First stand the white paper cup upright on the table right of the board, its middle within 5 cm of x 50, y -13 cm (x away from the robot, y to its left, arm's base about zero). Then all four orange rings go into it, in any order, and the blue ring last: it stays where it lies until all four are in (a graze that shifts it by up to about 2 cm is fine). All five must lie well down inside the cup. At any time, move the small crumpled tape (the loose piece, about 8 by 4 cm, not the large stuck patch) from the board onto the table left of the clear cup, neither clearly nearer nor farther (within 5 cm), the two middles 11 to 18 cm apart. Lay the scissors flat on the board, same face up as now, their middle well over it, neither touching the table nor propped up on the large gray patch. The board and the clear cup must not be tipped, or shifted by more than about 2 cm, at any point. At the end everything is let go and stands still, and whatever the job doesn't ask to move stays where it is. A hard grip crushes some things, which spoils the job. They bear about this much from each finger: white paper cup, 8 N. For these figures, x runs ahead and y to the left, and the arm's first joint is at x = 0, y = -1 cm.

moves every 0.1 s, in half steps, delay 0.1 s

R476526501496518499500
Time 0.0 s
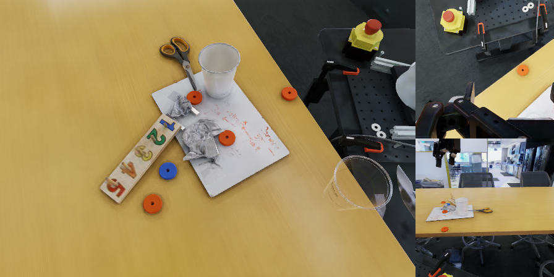C563 R544558364538593503473514405088e635475351

R451552503493534499500
R420582507487554500500
R400602511484566497500
R386610513483574496500
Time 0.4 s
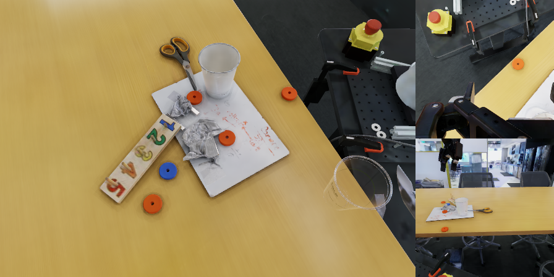C563 R539566364537593494458510410088e629475352

R381610513481576495500
R376608512483578496500
R375606511483578496500
R375604511484578495500
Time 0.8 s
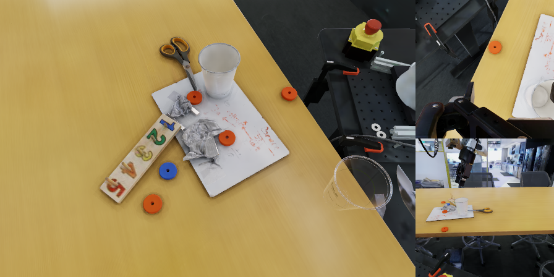C563 R524583366531591471427503431088e611478357

R376602512484576495500
R376604512484576495500
R375604514484576497500
R410572512490554497500
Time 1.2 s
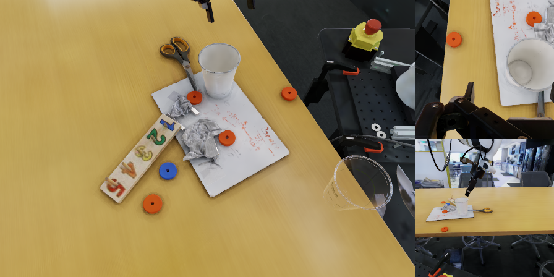C563 R505602367516586452405500469088e594484362

R443538510494532498500
R467506506497516497500
R476488501499510502500
R482484500499506502500
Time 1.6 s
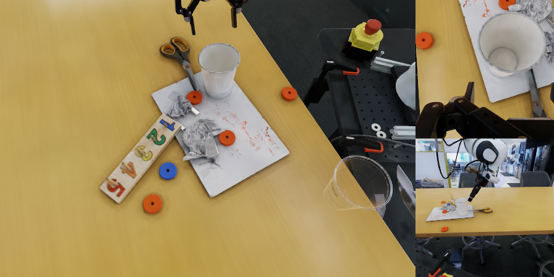C563 R500608368511585448402501480088e588489365

R487488500
R493490499
R497494500
R501498498
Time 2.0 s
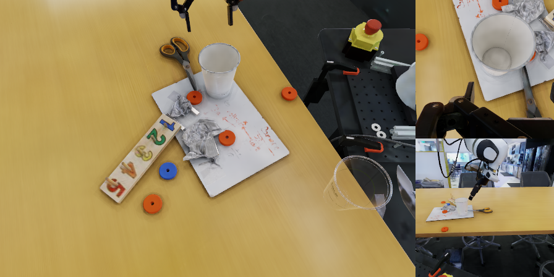C563 R498607368510585448402500482088e588489365

hold
hold
R503500497
R503500497
R503500497
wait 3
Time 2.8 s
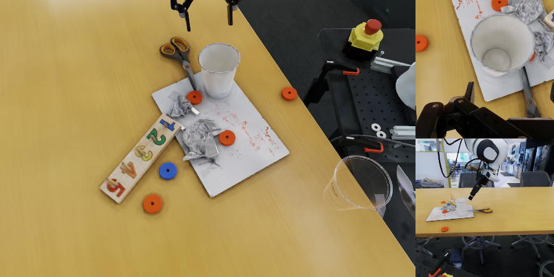C563 R498607368510585448402500482088e587489365

hold
R505516491487500497500
R508534484473502496500
R510556475464502494500
R509572474461500494500
R501560483471498497500
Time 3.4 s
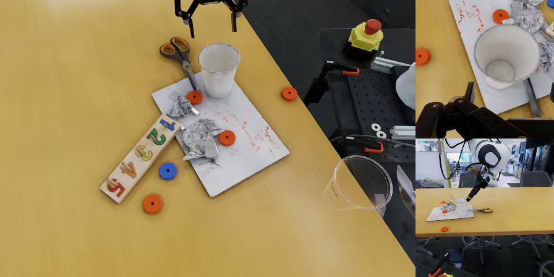C563 R500610364511577437401501484088e585491367

R496552479484496500500
R492540475493496502500
R494532469
R492522478
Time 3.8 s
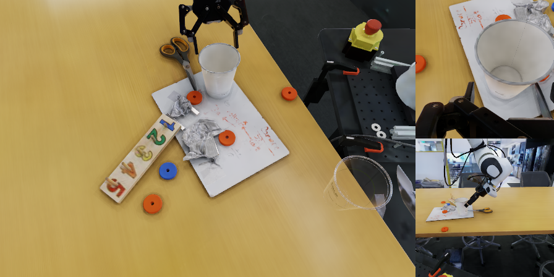C563 R502618360513569429401502484088e580496370

R496522483503498505500
R499524486503498505500
R501526486506498505500
R503526484506498505500
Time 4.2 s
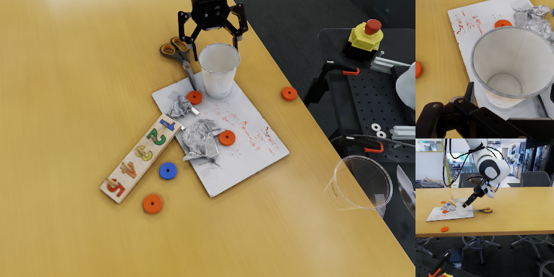C563 R502619357513569429401502483088e579496370

R503526484506500505500
R503524484505500504500
R504522485505500504500
R504518493505500504500
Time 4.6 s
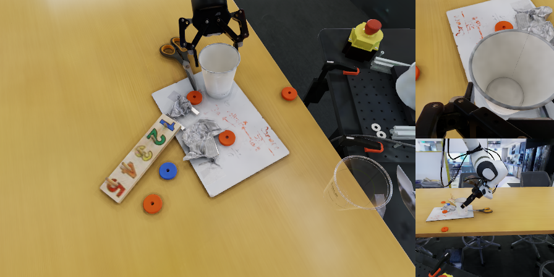C563 R502620354514569429401502483088e579496369

R501516498506500505500
R500514500506500505495
R500514500505500507495
R500514500505498507500
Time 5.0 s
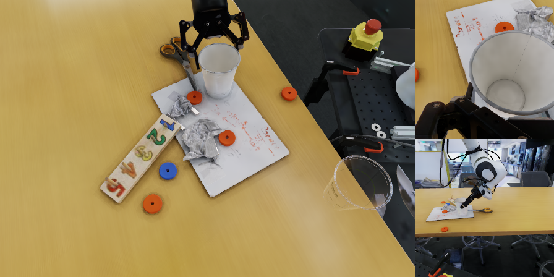C563 R502621354513569428401502484085e579496369

R502514501506498505500
R503510500505498504500
R503506500
hold
